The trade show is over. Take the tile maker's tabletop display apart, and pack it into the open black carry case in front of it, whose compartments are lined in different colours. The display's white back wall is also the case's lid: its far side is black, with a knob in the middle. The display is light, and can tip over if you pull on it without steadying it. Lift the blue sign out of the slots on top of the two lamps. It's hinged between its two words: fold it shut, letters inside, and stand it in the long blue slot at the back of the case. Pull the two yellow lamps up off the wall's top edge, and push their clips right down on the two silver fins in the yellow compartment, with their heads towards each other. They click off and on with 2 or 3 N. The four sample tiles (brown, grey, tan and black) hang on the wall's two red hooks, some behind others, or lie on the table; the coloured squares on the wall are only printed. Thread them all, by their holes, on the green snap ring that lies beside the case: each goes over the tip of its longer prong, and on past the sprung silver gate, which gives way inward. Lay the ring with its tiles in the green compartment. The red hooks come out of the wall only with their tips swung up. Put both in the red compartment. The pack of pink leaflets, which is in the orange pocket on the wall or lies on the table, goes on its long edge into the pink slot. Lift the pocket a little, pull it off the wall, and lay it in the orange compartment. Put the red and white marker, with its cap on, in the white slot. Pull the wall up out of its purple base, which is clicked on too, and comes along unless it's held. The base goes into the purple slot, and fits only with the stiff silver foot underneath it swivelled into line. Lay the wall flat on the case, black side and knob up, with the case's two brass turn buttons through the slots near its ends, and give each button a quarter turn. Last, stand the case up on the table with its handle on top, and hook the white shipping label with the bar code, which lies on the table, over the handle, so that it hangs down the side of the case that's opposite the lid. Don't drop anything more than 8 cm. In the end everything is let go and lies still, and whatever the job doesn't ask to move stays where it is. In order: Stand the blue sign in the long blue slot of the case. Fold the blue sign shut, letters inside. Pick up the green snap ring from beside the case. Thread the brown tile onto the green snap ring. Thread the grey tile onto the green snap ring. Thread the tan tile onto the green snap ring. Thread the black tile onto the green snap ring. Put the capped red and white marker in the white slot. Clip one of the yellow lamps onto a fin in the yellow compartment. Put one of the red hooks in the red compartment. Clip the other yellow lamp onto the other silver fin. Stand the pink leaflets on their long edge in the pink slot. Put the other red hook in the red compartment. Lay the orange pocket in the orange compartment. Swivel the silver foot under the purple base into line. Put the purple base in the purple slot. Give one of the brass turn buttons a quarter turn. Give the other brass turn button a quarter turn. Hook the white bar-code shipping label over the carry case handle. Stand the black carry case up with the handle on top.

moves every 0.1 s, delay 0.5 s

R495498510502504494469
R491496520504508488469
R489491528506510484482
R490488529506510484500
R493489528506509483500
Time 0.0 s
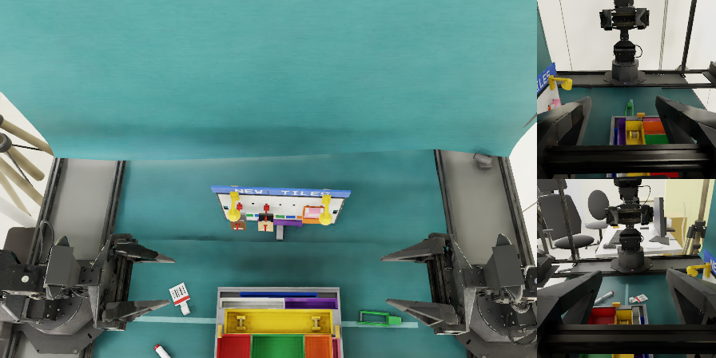C565 R543674286400492502502504600061 L457681286600497499499500400061

R495490528505508483500
R499490527503507482500
R502489526502507482500
R505489525501506482500
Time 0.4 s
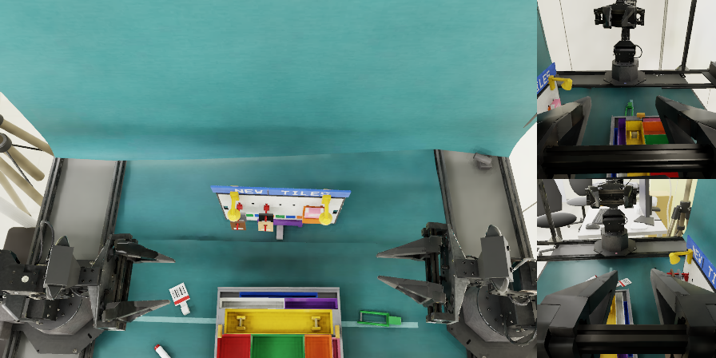C565 R541675294401510512512497599030 L457681286600497499499500400061

R507490525502506482500
R504499528501504481500
R500506530500502481500
R498512532497501481500
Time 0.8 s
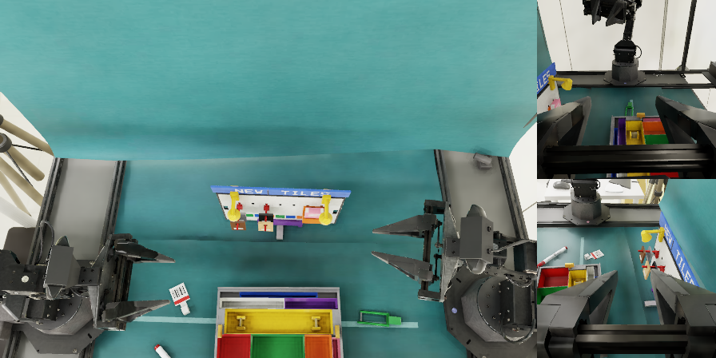C565 R540674303408532522519488597030 L457681286600497499499500400061

R497514532496500482500
R497515533494498482500
R498515533493496483500
R499507522495497490500
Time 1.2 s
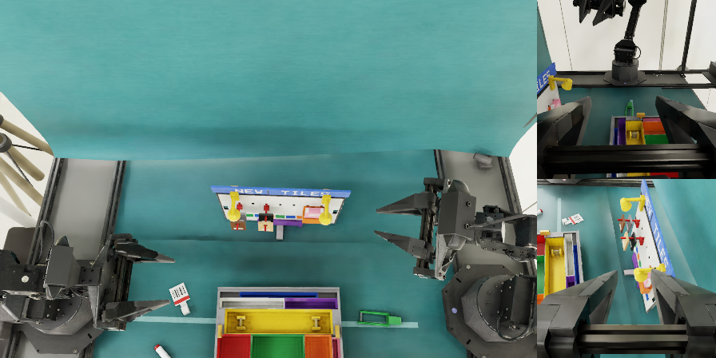C565 R542675313420553526519481596030 L457681286600497499499500400061

R497506517496497494500
R495507515496496495500
R496508517496497494500
R497503514497499496500
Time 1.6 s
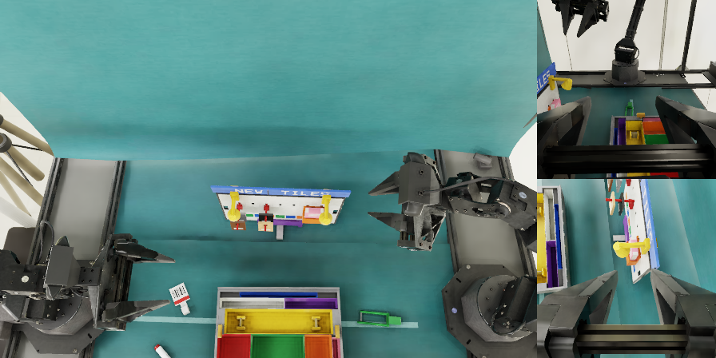C565 R541684324435574520512483598030 L457681286600497499499500400061

R494500508
R492500504
R492500503
R492500501
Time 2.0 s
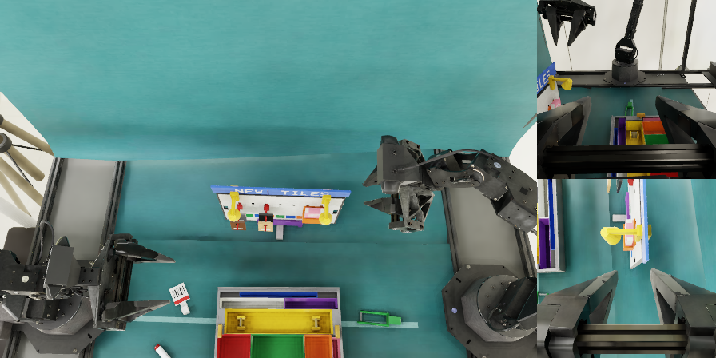C565 R541690330443581513506489599030 L457681286600497499499500400061

R493500501
R493502499
R493503497
R493502497
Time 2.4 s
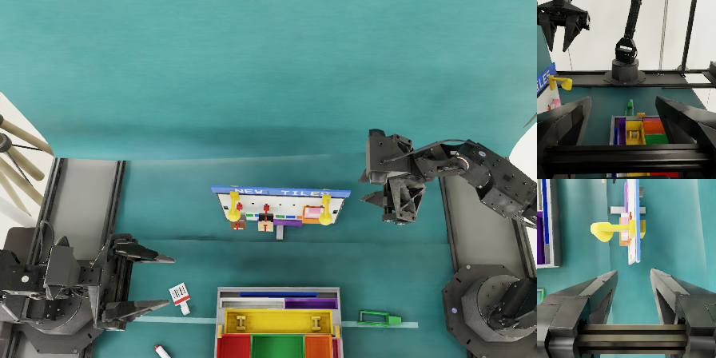C565 R539693333445583512506490599030 L457681286600497499499500400061

R495500497
R497498496
R499497496
R498496496
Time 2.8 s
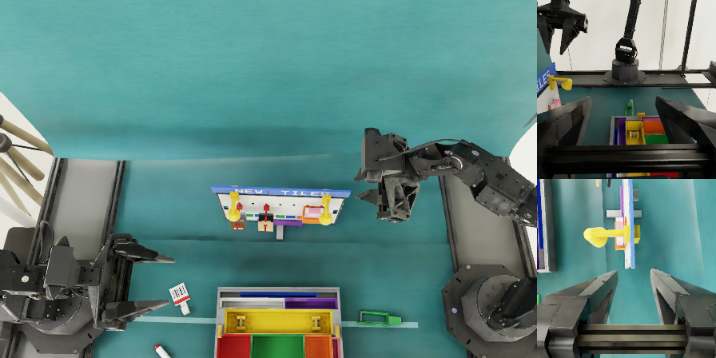C565 R538694334444582512507490599030 L457681286600497499499500400061

R498496496
R498496496
R499496497
R500497498
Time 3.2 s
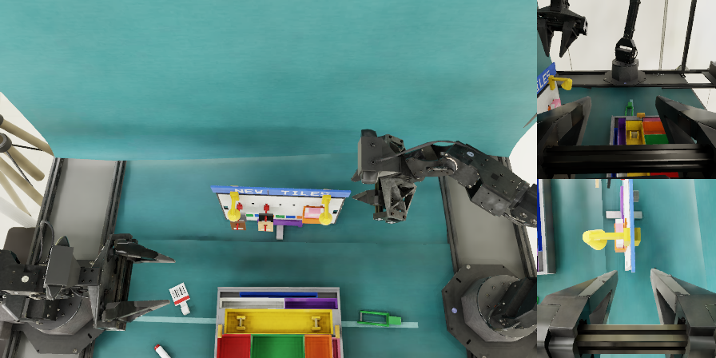C565 R537695334444582512507490599030 L457681286600497499499500400061

R500497499
R500498499
hold
hold
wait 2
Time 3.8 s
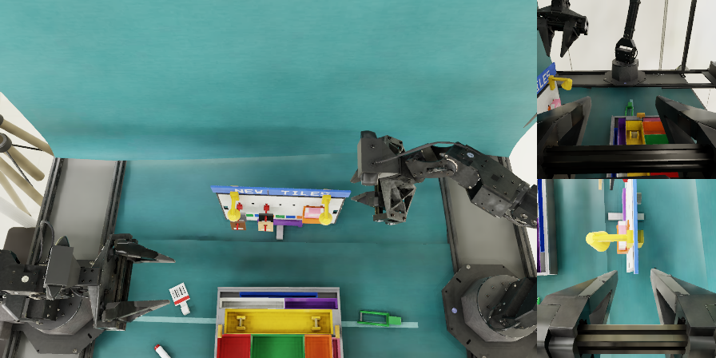C565 R536695333444582512506490599030 L457681286600497499499500400061

R496506503500500499491 L501500495501502507500
R491512505500499499491 L502501490503504514500
R487519506500499499495 L500497490504503518500
R486520506 L498494492505503519500
R490517505 L494492500505499518500
R493512503 L491490506505496518500
R497508501 L486488513506492517500
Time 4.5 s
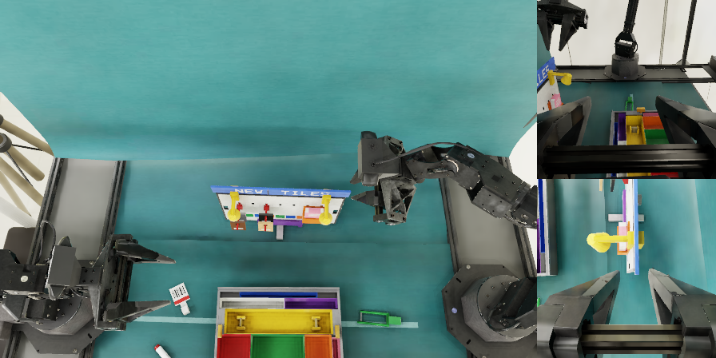C565 R535695334444582512506489599022 L457683286600506498498501400061

R498506501 L483486517506490516500
R499505500 L481488521506489515500
R499504500 L481490524505489514500
R499504500 L486508519504493514500
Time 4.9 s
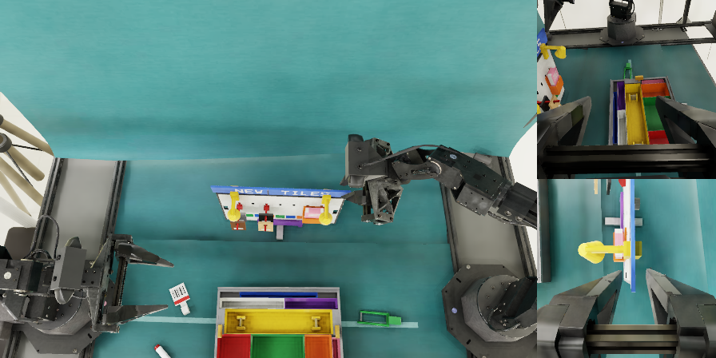C565 R532700335443582512505489599022 L455683286595530500498506400061

R499504500 L492524513503498514500
R499503500 L497531508502500513500
R499502500 L496537507500501513500
L495541506499502513500
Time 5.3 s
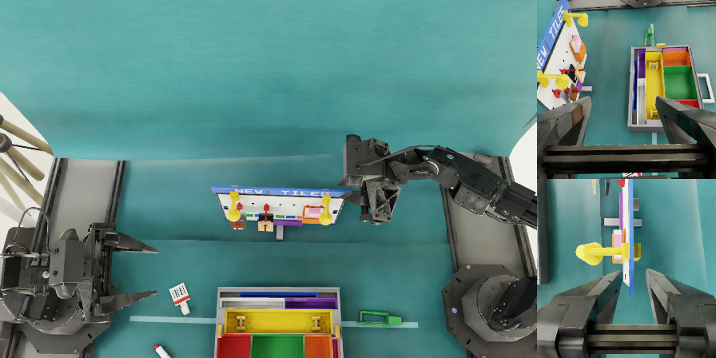C565 R531700336443582512505489599022 L448681292586549514509513401061

L494541506498502513500
R500500500500500500478 L493541505496501512500
R500501500500500500478 L492541504494502511500
R500501500500500500491 L491540504494501510500
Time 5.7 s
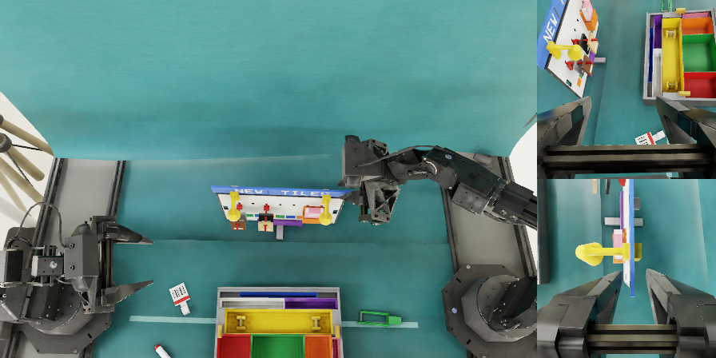C565 R531701336444582512505489599022 L446690296577561517507518402061

R500500500 L490539505492500508500
L490540503491500506500
L490538504490499505500
L501533502490498504500
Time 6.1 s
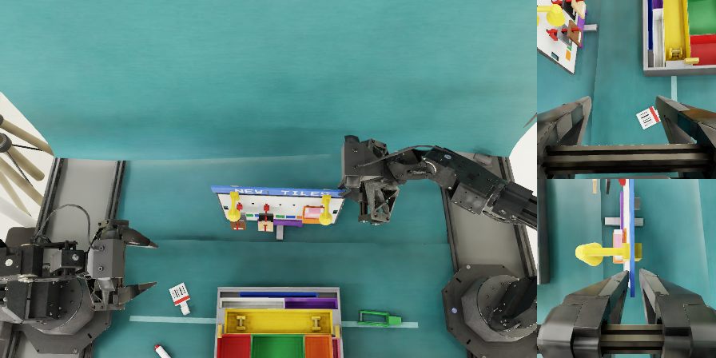C565 R531701336444582512505489599003 L443705298567573513500517401061

L512528501491498502500
R501489499 L512516499494499500500
R501478499 L506507499497499500500
R500468500 L502501499
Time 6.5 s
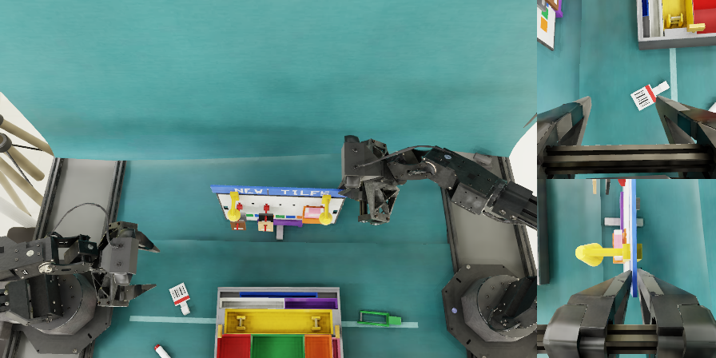C565 R531702336444582512505489599003 L439719301559580506498509400061

R499461501
R494462488501500503497
R490467474
R490475473500499503497
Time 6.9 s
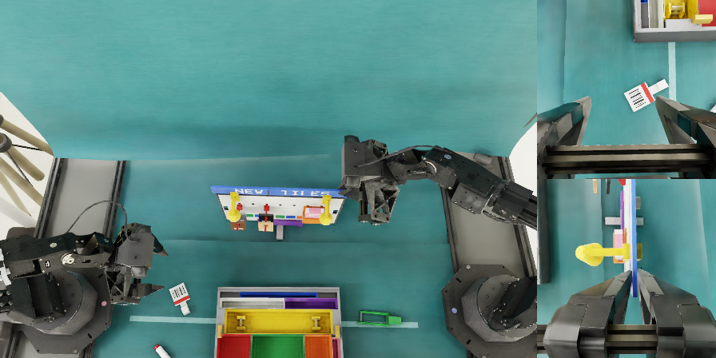C565 R532701335445583511505490599003 L442726301557582501499502400061

R489479470
R489482469499500502497
R488482465
R488491463500499503497
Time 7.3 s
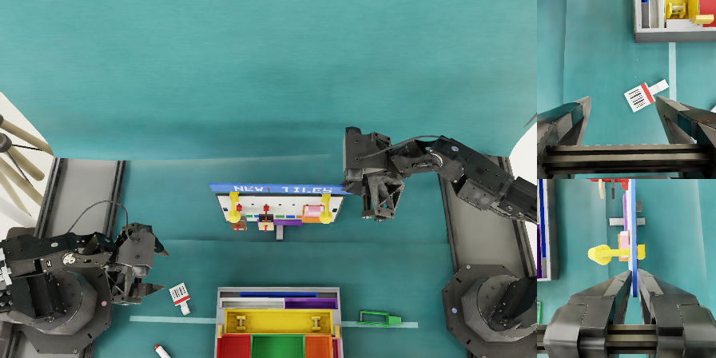C565 R530692331446583510505492600003 L442726301557582501499502400061

R488498464500500504497
R490505467499500503497
R492516472
R493523476499500501498
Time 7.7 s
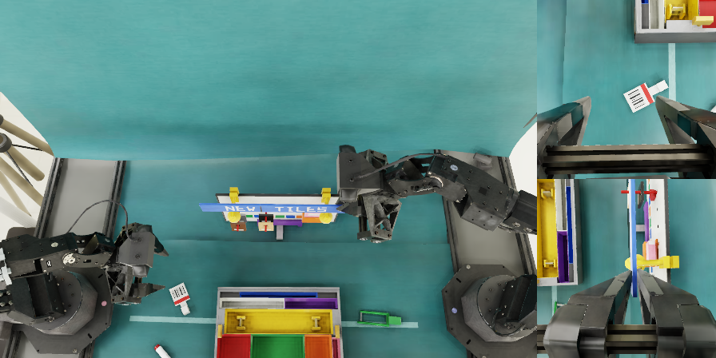C565 R527690319446584507504494600003 L442726301558582501500501400061

R493527479
R493530481
R493532481499500501498
R493533481
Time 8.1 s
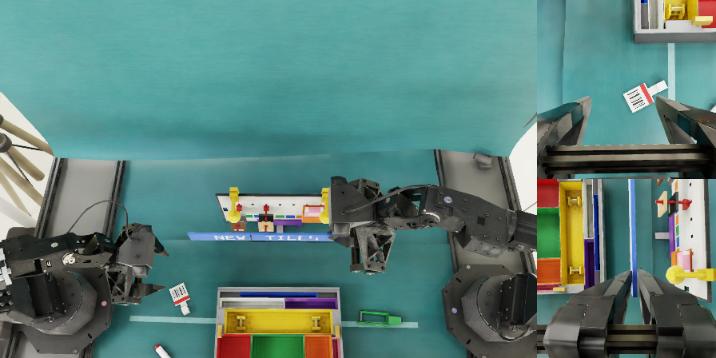C565 R523693307445583505503496600003 L442726301558582501499501400061

R493533481
R493533481500500501498
R493530483
R495520489500500501498
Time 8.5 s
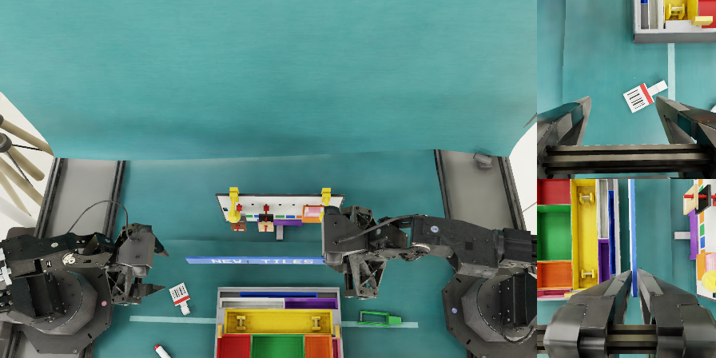C565 R521704299444583504503497600003 L442726301558582501499501400061

R495516491
R496515493499500501498
R496515492
R496512493
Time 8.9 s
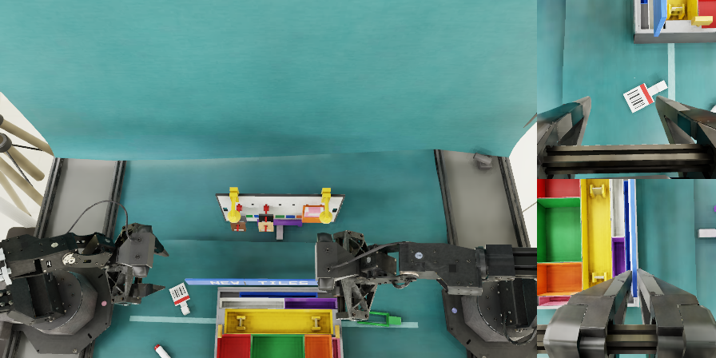C565 R519716292444583503503499600003 L442726301558582501499501400061

R496509494
R497507496
R498506497
R497505497
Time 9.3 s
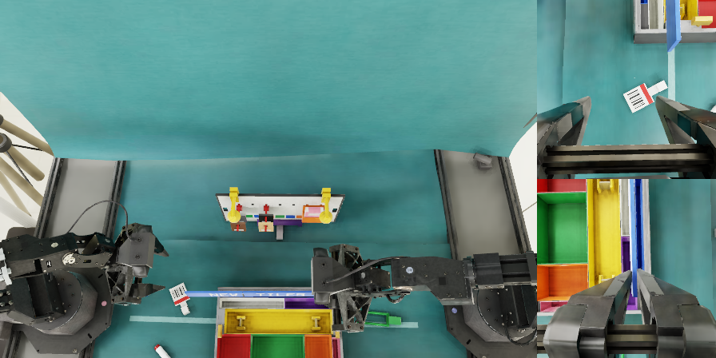C565 R518722289444583502502499600003 L442726301558582501499501400061

R497505497
R497505497
R498502498
hold
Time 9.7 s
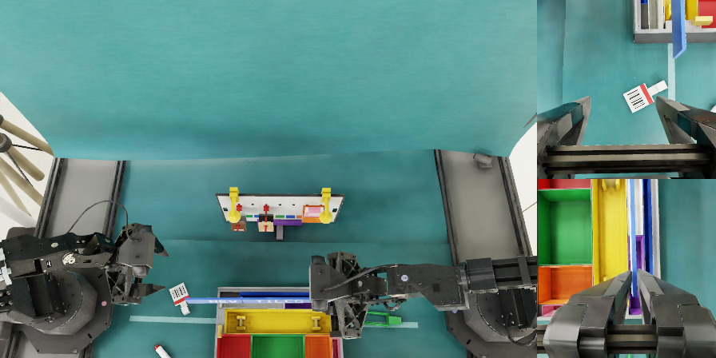C565 R518725287444583502502500600003 L442726301558582501499501400061

R499499501
R498498501
R498498501
R499498501
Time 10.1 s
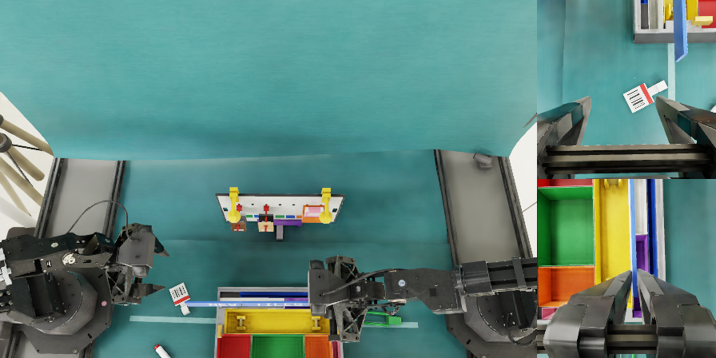C565 R517728285444583502503500600003 L442726301558582501499501400061

R499498501
R499498501
R499498501
R499498501
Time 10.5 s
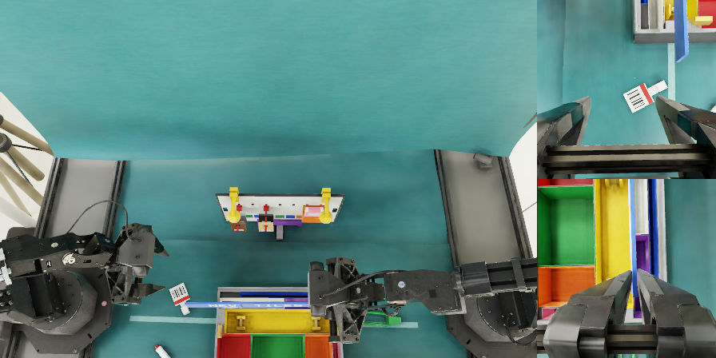C565 R517728285444583502503499600003 L442726301558582501499501400061

R499498501
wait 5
L515503499
L529506498
L534505497
L537505497
L539505498
L536505498
L535504492
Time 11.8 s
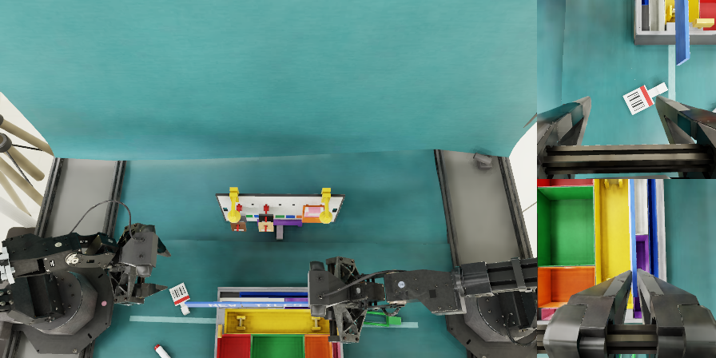C565 R517728285444583502503499600003 L446728301557582500500500400061

L536503486
L528501475
L519499468
L519497469501502499500
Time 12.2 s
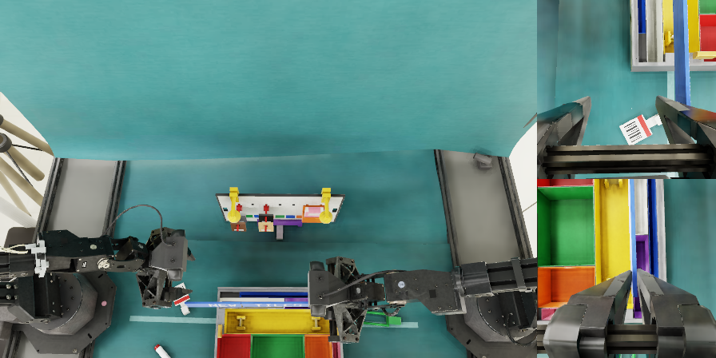C565 R517728285444583502503499600003 L459731299557582500499500400061

L525496473502503498500
L533496482502502498500
L536496486502502498500
L539495494501502498500
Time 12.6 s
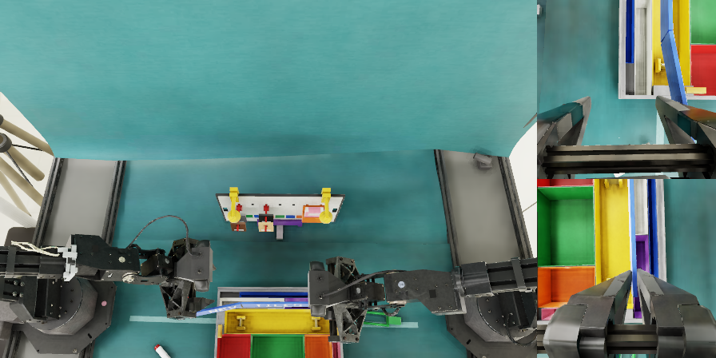C565 R517728285444583502503499600003 L468733292556583500502498400061

L540494500
L539494507501500498460
L537494513501500498460
L529493509501499498460
